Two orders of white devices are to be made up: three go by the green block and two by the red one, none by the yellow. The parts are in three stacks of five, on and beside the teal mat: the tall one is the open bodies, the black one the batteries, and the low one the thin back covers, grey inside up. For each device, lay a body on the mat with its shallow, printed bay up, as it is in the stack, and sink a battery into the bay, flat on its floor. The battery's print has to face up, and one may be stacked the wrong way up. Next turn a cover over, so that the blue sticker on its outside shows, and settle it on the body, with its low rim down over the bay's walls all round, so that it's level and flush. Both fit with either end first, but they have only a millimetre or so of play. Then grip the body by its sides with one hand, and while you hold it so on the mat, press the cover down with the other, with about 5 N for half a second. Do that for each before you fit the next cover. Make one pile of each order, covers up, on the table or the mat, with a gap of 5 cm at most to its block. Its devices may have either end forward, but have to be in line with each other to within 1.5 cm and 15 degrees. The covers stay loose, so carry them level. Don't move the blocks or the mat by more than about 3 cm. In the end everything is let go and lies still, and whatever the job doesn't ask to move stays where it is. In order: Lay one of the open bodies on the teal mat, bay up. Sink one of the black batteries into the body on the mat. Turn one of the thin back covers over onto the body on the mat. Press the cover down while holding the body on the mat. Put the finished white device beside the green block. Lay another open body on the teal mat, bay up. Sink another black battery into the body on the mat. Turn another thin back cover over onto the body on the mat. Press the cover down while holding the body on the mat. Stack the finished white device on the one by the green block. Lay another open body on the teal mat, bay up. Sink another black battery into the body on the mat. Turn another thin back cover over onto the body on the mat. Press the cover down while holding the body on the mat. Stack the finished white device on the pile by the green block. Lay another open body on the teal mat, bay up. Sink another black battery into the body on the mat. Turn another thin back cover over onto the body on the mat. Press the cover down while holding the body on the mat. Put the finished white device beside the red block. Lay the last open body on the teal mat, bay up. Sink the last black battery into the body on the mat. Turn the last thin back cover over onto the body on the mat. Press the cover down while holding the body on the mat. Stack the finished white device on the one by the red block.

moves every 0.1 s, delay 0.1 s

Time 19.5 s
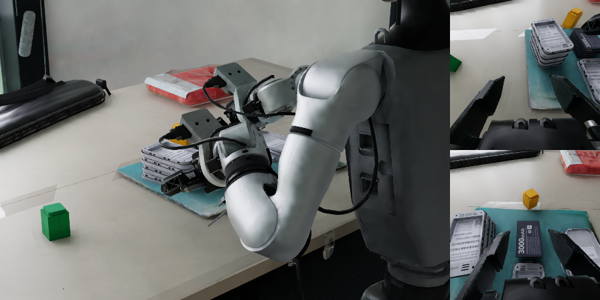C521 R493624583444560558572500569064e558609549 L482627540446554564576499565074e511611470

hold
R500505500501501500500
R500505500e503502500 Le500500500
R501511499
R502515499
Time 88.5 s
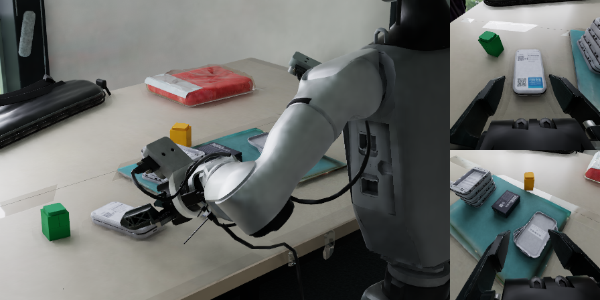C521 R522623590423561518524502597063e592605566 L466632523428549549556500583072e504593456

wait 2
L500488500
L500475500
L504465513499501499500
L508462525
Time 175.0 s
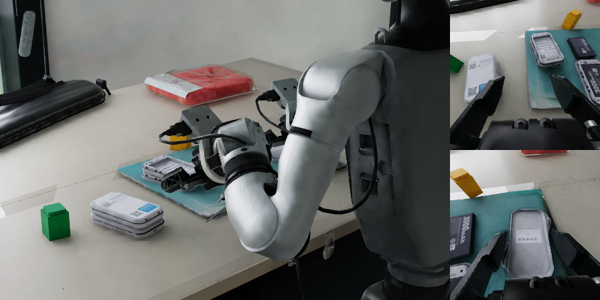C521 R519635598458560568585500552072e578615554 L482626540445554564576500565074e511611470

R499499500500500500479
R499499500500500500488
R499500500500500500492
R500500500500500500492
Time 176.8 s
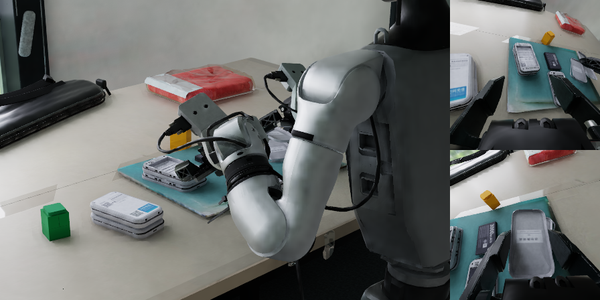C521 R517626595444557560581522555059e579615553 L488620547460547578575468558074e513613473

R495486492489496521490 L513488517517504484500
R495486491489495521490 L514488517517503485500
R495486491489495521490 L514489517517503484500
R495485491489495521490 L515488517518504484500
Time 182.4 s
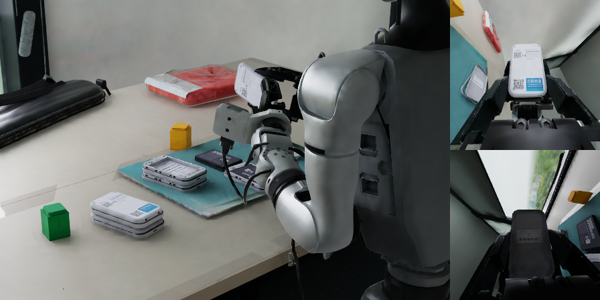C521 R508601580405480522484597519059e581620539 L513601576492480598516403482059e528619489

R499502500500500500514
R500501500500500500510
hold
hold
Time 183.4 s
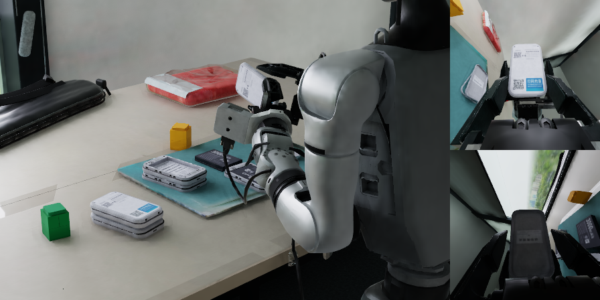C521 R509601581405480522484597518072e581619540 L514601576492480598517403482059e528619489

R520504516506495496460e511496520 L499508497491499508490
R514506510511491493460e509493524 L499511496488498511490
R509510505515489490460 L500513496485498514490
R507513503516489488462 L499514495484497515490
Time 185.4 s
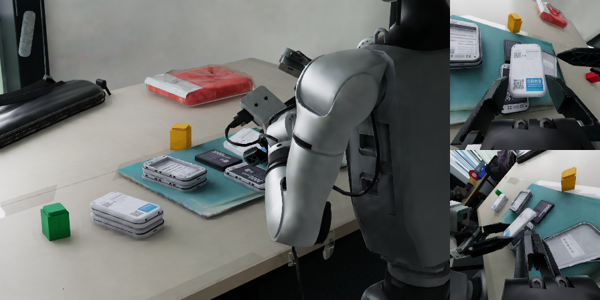C521 R517618581420548464491550586000e588597573 L513624568464550579576467556059e519618491

R501504507512495494500 L495511495488497511490
R502504508511496495500 L495510495490497509490
R501501508511496496500 L496509496491497508490
R500499508512496496500 L496510496491498509490
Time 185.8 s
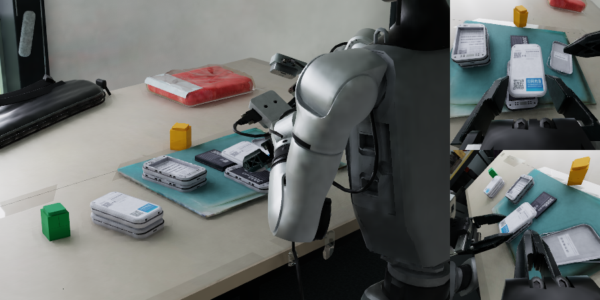C521 R517622581429560463485539591000e586593575 L512628566455555570577485561059e520617494

R500499508510497497500 L496509497493498508490
R500498508508498497500 L496510497494498506490
R500497509507499498500 L497509498495498505490
R500496509505500500500 L497506499497498503490
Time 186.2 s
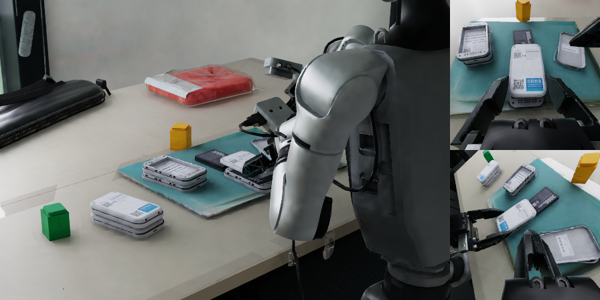C521 R517623580435567464481531593000e585591576 L512632565450557565578496563059e520617495

R500495509504501501500 L497503500
R499493510503502502500 L497501500e506501501
R499493510503503502500 L497500500e506501501
R499492510503503502500 L496500499
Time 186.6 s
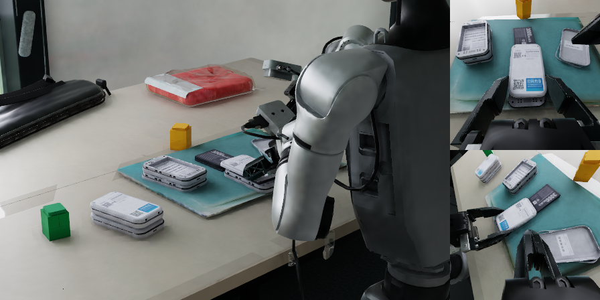C521 R518624580437569465480529593000e584591576 L512633565449557564577498563059e521617495

R498493508502502502500 L495499499
R499496505 L497500500
R500498503 L498500500
hold
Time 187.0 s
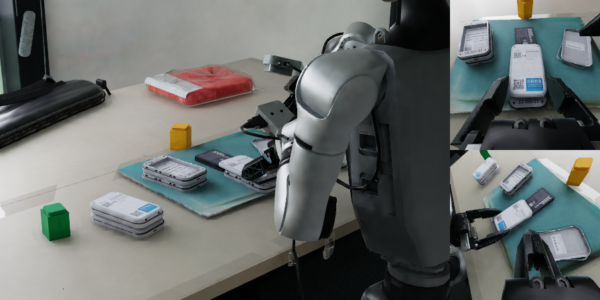C521 R517622582435569467481527594000e584590576 L511633565448557564577499564059e522618495

hold
hold
hold
L504501495501500499490
L507502490502500498490
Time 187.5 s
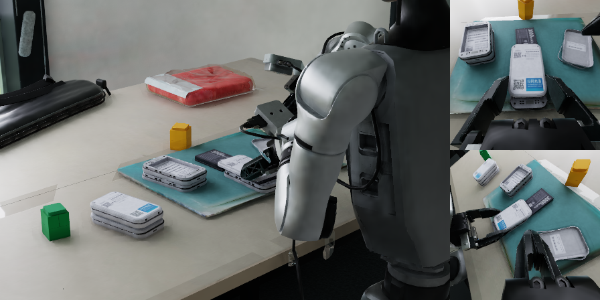C521 R517622583435569467481527594000e585590576 L511633564448557563576499564059e522618495

L508502490504500498490
L508502493504500499490
L505502496
L504501498
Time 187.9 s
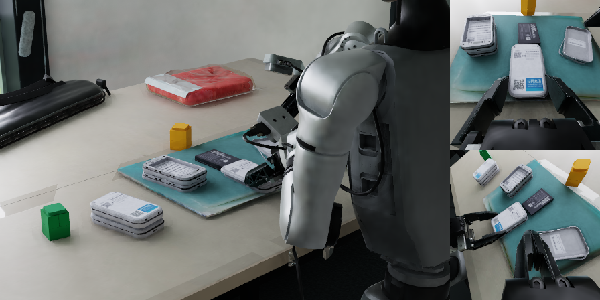C521 R517622583435569467481527594000e585590576 L512634562448556564575495566059e523618491

L503501500
L504502500
L504502501
L505501501
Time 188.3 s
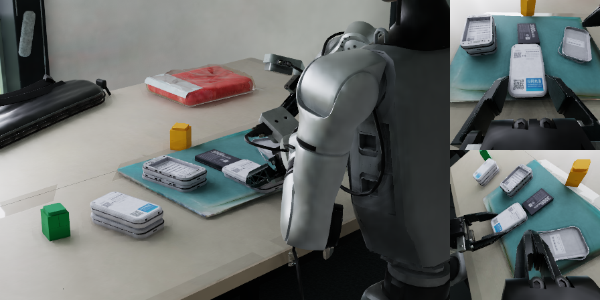C521 R517622583435569467481527594000e585590576 L513634562448555565575495566059e523619491

L504502501498501501490
L503502501497501502490
L502502500497501503490e507501503
L502502499497501503490e508501502
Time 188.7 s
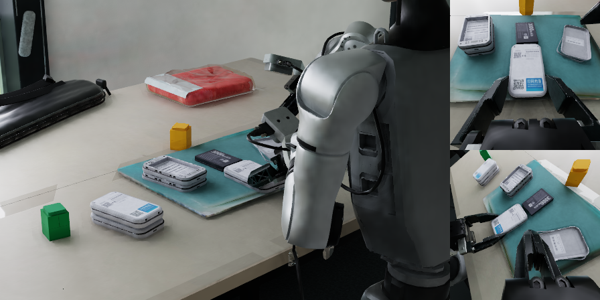C521 R517622583435569467481527594000e585590576 L514634562447556564576497565059e524619492

L500501498
L499500498
hold
L500500499
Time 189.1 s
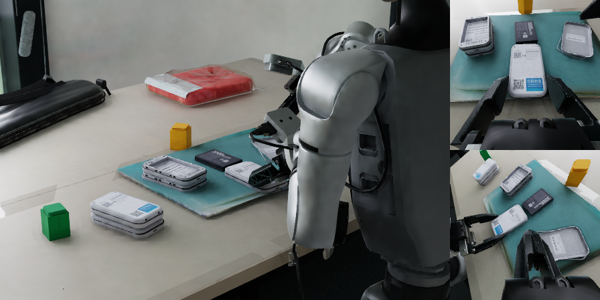C521 R517622583435569467481527594000e585590576 L514634562447556563576500565059e526619492

L500500500500500500514
L501500500500500500510
L501500500500500500505
hold
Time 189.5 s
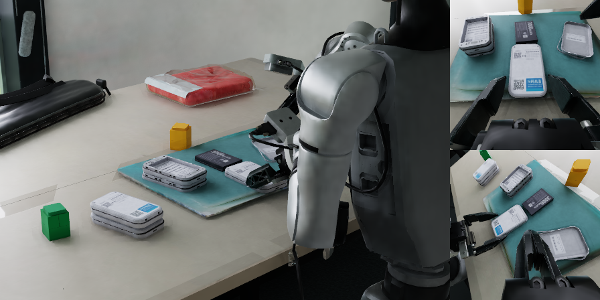C521 R517622583435569467481527594000e585590576 L514634562447556563576500564069e526619492

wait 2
L501503499502500502500
L502505498504500504500
L502507498505501505500
L502505500505501504500
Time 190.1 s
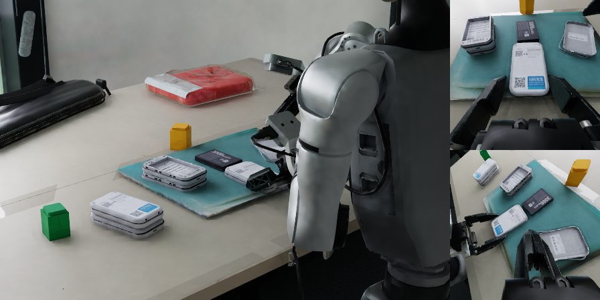C521 R517622583435569467481527594000e585590576 L514636561445553564576501565068e526619490

L501504500504500503500
L501502500
hold
L500501500500501501494
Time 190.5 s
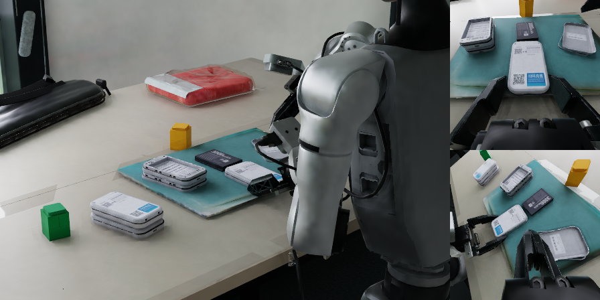C521 R517622583435569467481527594000e585590576 L514637561443549566576500565068e525619488

L500501500500501501494
hold
hold
hold
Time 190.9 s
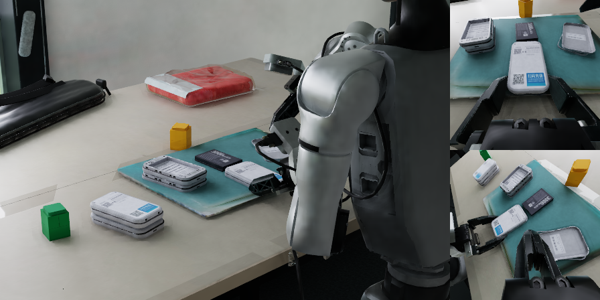C521 R517622583435569467481527594000e585590576 L514637561443548567576501565063e525619488

hold
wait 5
L500500500500500500486
L500500500500500500486
L499500499499499500490
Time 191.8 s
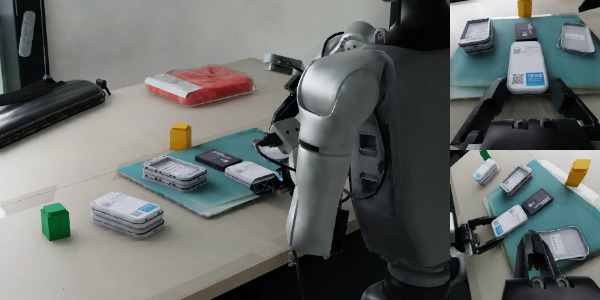C521 R517622583435569467481527594000e585590576 L514637561444548567577500564060e525619487

L499500499499499500490
L500500499499500500490
hold
hold
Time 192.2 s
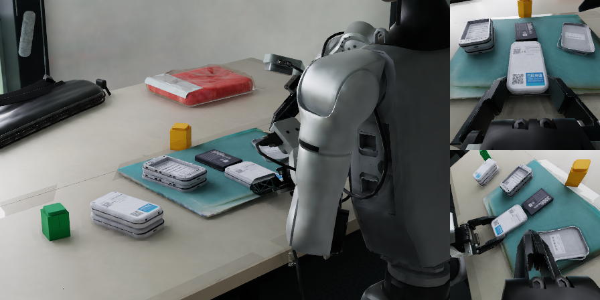C521 R517622583435569467481527594000e585590576 L514637561443548567577501564060e525619488

hold
hold
R495504494
R491508488
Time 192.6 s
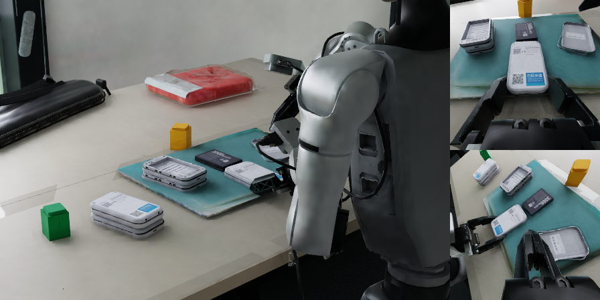C521 R517622583435569467481527594000e585590576 L514637561443548567577502564060e525619488

R484514479
R481516475
R485511480
R487510483
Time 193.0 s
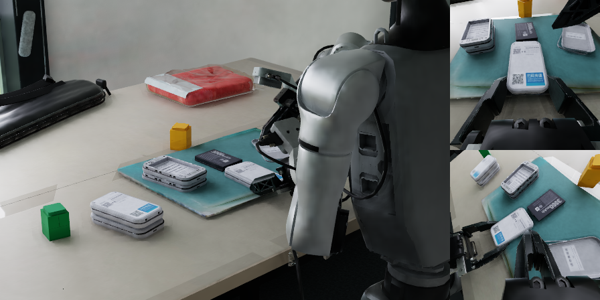C521 R512627576435569468481526595000e581595574 L514637561443548567577502564060e525619488

R488509483
R488510482
R492509486
R494509488
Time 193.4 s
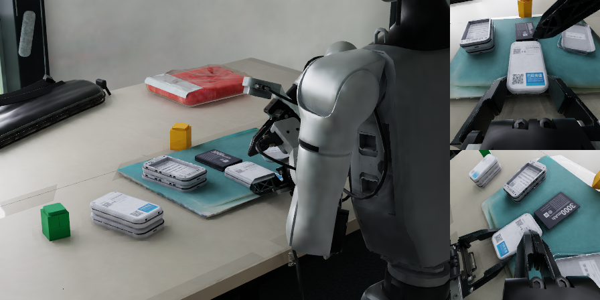C521 R508629571435569468481526595000e578598572 L514637561443548567577502564060e525619488

R495509490
R496509491
R497506494
R498506496
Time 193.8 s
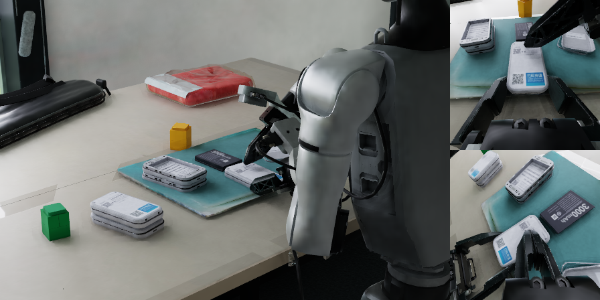C521 R506632568435569468482527595000e576599571 L514637561443548567577502564060e525619488

R499507497
R499508497
R500510496
R501510496
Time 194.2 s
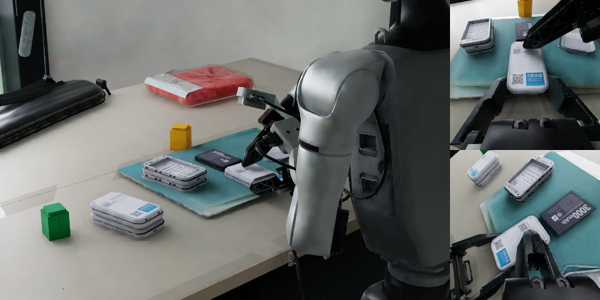C521 R505633568434568468481526595000e576600571 L514637561443548567577501564060e525619488

R502509496
R503509496499499497500
R503509496499499497500
R503509496500500497500
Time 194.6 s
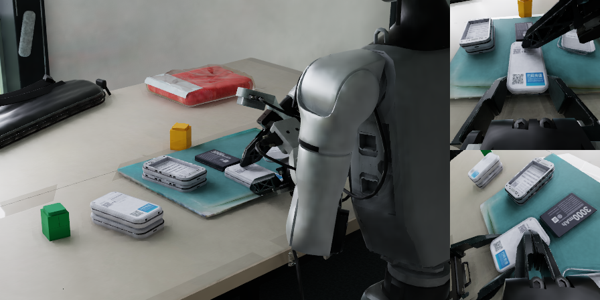C521 R505633568433567467480526594000e576600571 L514637561443548567577501564060e525619488

R504509496500500496500
R504509496500500496500
R504509496499500496500
R504508496499500497500
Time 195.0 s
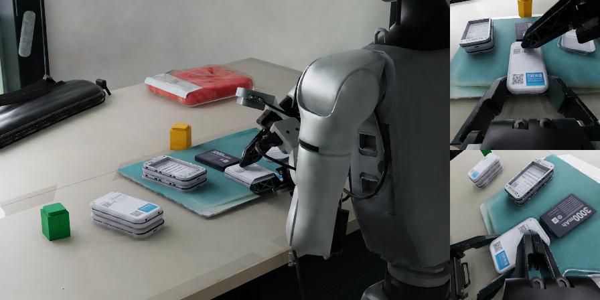C521 R504633568433567468480525595000e576600571 L514637561443548567577501564060e525619488

R504508497499500497500
R504508496499500497500
R504508496499500497500
R504508496499500497500
R504508496499500497500
R504508496499500496500
R504508496499500497500
R504508496499500497500
R504508496499500497500
R504508496499500496500
R508499502499500496500
R512490507499500497500
R518485514
R518480519
R516477522502504504540 L500496500
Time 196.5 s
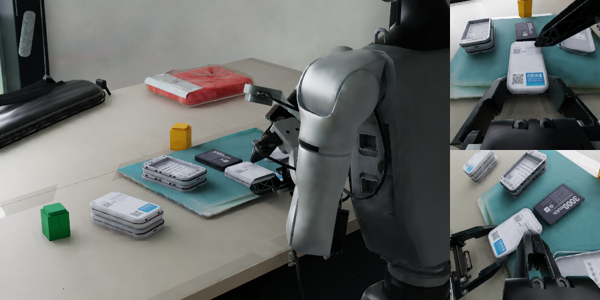C521 R510631573436571469483526595000e579598572 L514637561443548567577501564060e525619488

R516478524506510506540 L500492500
R514482522508514507540 L498483499
R512484520510516507532 L496475499502498499490
R510485518511517507519 L492473496502498499490
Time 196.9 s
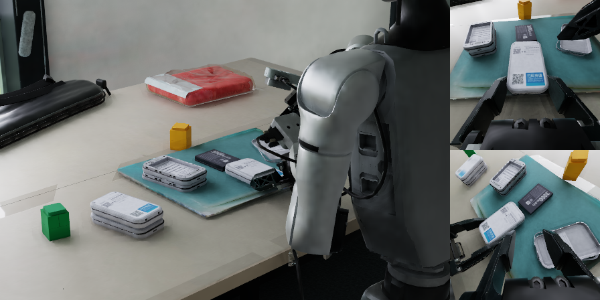C521 R517627581431570482495519598050e587597573 L514634560443549567577502564060e525619488

R510487518511517507507 L489475493501497500490
R508488516510516507500 L484479489500496500490
R507488515510515507500 L482483487500496500490
R506490512508512506500 L476488484501495500490e504501494
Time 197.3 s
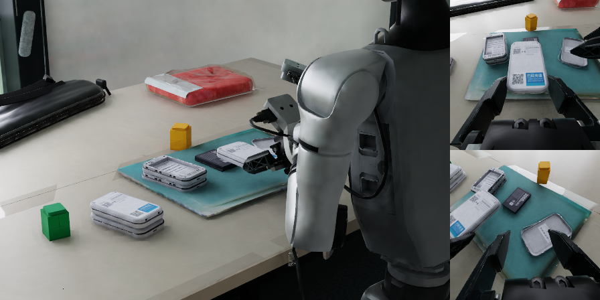C521 R521625587425566506514507599063e592602569 L510626558441548565575502566060e525619489

R505491509506509505500 L472492480501495500490e502501489
R502493505504505503500 L467495477501493500490
R500495502502502502500 L463495475501492501490
R499497500 L476497483501495500490
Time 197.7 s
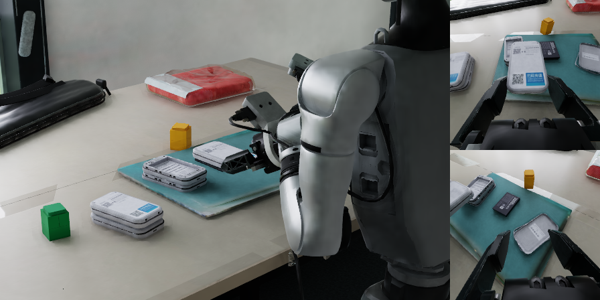C521 R522623590424563518524502597063e593604566 L502624552438548561571502570060e525619486

R499498499 L475497483501495500490
R499498499 L472498480501494500490
R499498499 L476499482501495500490
R499498499 L478498484501495500490
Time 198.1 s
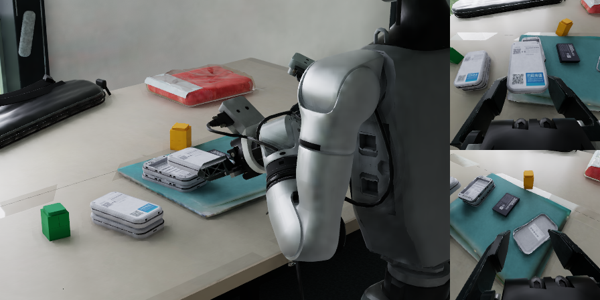C521 R522623590424562518524502597063e593604566 L492624544434549557566502575060e522618481

L479497486502495499490
L477497485501495500490e488494486
L482498488501496500490e489493487
L485500490501497500490
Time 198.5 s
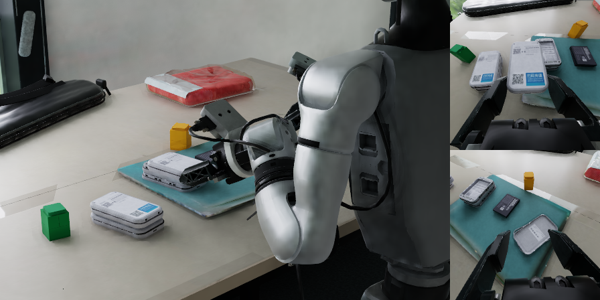C521 R522623590423562518524502597063e593604566 L485623539431548554562502578060e520616476

L488502491501497499490
L488501492501497500490
L489501493501497500490
L489501493501497500490
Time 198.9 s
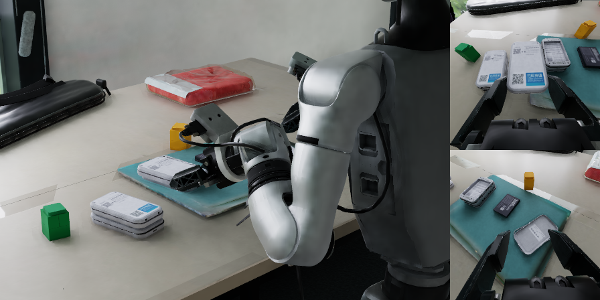C521 R522623590423562518524502597063e593604566 L482624537431549553561501579060e518615473

L490500494501497501490
L491501495501497501490
L490503495500497501490
L491502495500497501490e495495493
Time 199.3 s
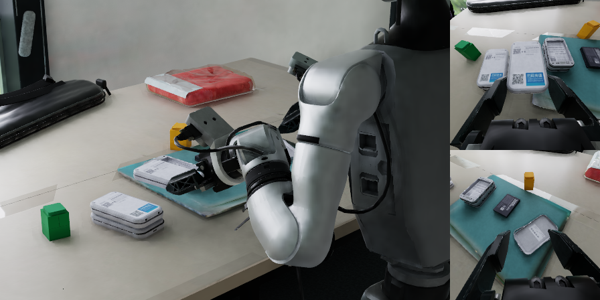C521 R522623590423562518524502597063e593604566 L481625536431549553560499580060e518614471

L493500496500497502490e494496494
L496499498
L498500499
L497499498
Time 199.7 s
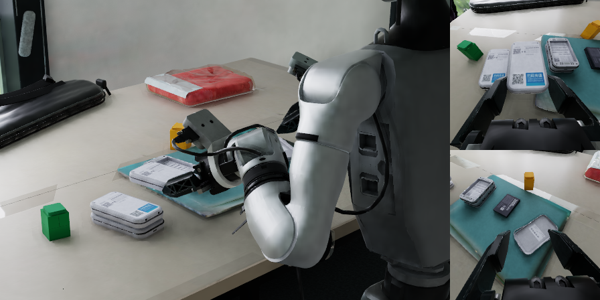C521 R522623590423562518524502597063e593604566 L480626535430549552559500580060e517614470

L497499498
L497499498
L498500498
L498500499
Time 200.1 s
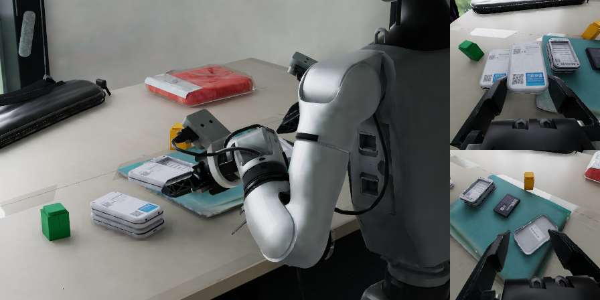C521 R522623590423562518524502597063e593604566 L479626535429548551559501581060e517613470

hold
hold
hold
hold
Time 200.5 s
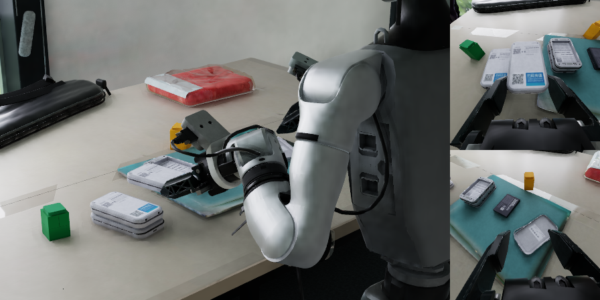C521 R522623590423562518524502597063e593604566 L479626534429548551558501581059e517613469

hold
L492499493
L483499487
L474499479
L471500478
L474499480
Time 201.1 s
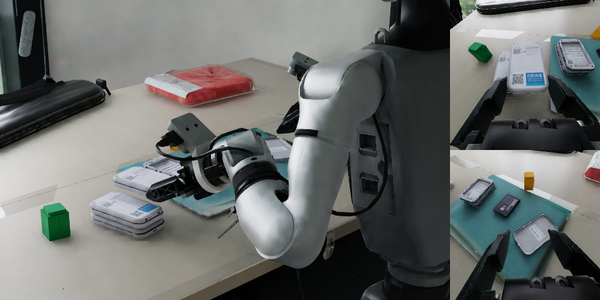C521 R522623590423562518524502597063e593604566 L473626529429548551559502581059e515610465

L480504486
L485509489
L490509492
L493504495
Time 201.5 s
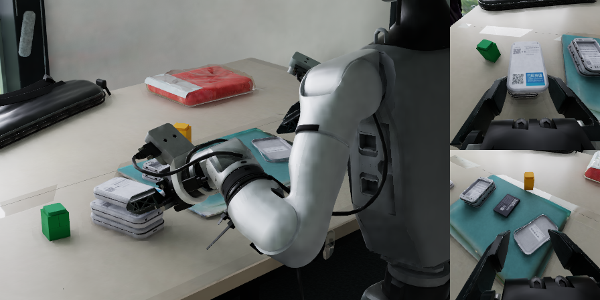C521 R522623590423562518524502597063e593604566 L467628525430549551559499581059e515607461

L496502498
L498503498
L499504499
L500504499
